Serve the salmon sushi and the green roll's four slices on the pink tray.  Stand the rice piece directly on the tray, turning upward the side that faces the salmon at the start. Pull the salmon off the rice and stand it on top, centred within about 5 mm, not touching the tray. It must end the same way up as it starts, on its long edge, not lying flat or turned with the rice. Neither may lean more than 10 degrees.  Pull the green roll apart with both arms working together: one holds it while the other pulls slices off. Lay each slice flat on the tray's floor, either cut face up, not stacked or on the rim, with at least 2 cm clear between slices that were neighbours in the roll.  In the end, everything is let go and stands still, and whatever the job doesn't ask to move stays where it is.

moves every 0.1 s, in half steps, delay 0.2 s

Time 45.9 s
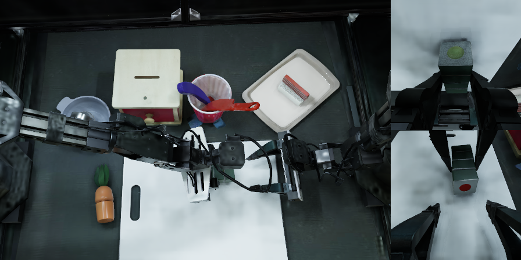C570 R528710300407535492491500600056 L511711300548588502494501600035

R480500503 L514492501500500492490
R480498503 L510494501
R478496505 L508496500
R480498505 L508498500
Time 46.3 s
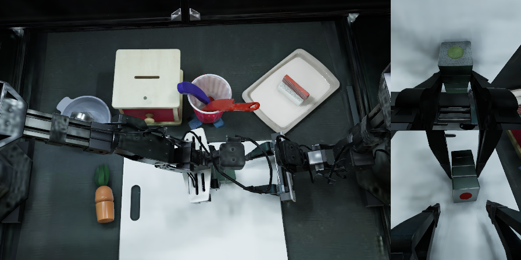C570 R525711300407535492491500600056 L512712299549587502494501600035

R484498503 L508496500
R490496505 L504500500
R494494506 L504498500
R494494506
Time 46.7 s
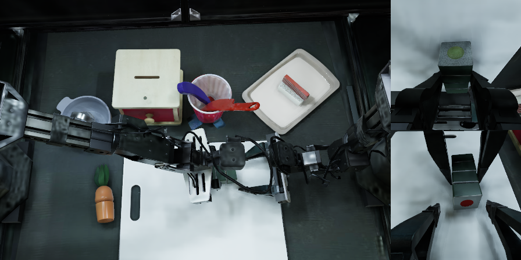C570 R523712299407535492491500600056 L513712299550586502494501600035

R496492506 L502496500
R496494504
R496494504
R496494502 L502496500
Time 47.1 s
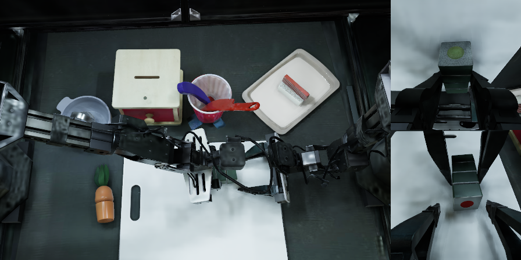C570 R522712299407535492491500600056 L513712299551586502493501600035

R498496504
hold
R500496502
L502496500
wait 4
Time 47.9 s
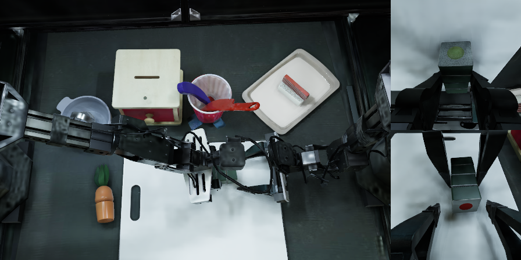C570 R522711300406534492491499600056 L513712299551586503494501600035

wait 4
R488508501500496498491
R474512502500494498492
R476512503500496500495
R488510499
R498508496
R498504498
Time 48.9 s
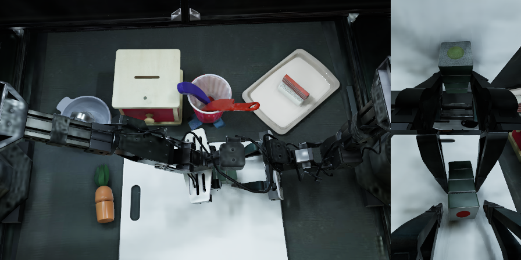C570 R519712301406533491490499599048 L513712299551586503494501600035

R500506498
R500504498
R498502500500500498477
R498500500500500500477
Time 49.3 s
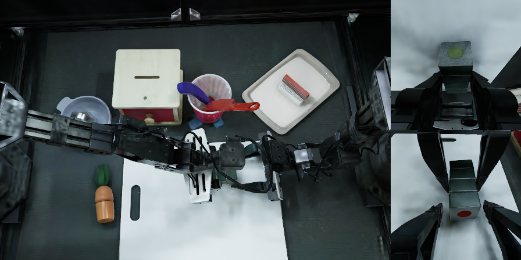C570 R519712300406534490489499599048 L513712299551586503494501600035

R500500500500500500487
R500500500500500500489
R502500500500500500489
R500500500500500500489
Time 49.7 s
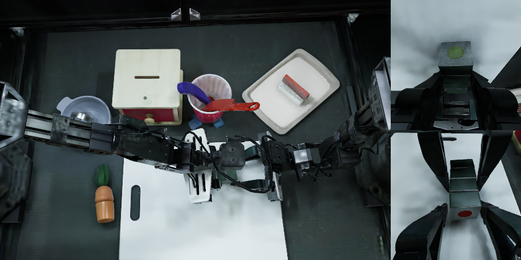C570 R519713300407534490489499599037 L513712300551586503493501600035

R508500498
R518498501
R536490504
R554486505
R559482525492512492490
R556482543485524481490
R553484557483534475490
